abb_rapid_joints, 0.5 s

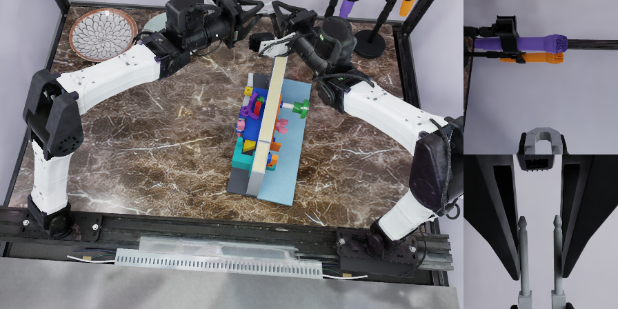R joints 36 98 70 27 -3 -86, 454 -101 322, 81 58 -2, 6 -5 100, 27. L joints -43 121 104 13 13 -90, 450 -59 325, 56 -82 -7, 6 -4 100, 24. Camera -156 -26 926, 39 1 -92, 6 -100 2
T_ROB_R: MoveAbsJ [36.0,97.9,70.2,27.2,-3.2,-86.4], vmax, fine, tool0;
T_ROB_R: g_MoveTo 27.3;
T_ROB_L: MoveAbsJ [-42.5,120.6,103.9,12.6,12.8,-90.2], vmax, fine, tool0;
T_ROB_L: g_MoveTo 24.4;

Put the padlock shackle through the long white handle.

T_ROB_R: MoveAbsJ [36.2,97.7,70.3,26.9,-2.6,-86.4], vmax, fine, tool0;
T_ROB_R: g_MoveTo 37.7;
T_ROB_L: MoveAbsJ [-42.6,120.6,103.8,12.9,12.8,-89.8], vmax, fine, tool0;
T_ROB_L: g_MoveTo 13.4;
